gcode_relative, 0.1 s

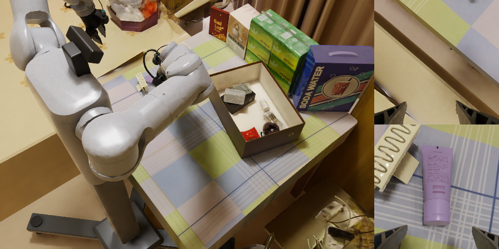R 402 227 79, 6 47 -88, 97 19 17, 50. L 283 485 172, 21 -7 -98, -76 -65 -12, 39. Camera -116 -616 1174, 35 45 -82, 80 -60 0

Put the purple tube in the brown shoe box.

T1 G91 G1 X0.3 Y6.9 Z-12.7 A0.0 B0.1 C-0.1 S49.8
T2 G91 G1 X0.0 Y0.0 Z0.0 A0.0 B0.0 C0.0 S39.6
